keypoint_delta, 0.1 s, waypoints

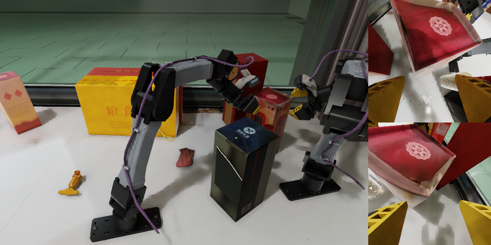R 406 393 749, -66 57 49, 33 -36 87, 87. L 237 403 734, 76 65 1, 24 -26 -94, 89. Camera 619, 0 54 84, 100 0 0

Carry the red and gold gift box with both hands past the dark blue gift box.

R496518494485486467491521486 L504500498500500506502497498
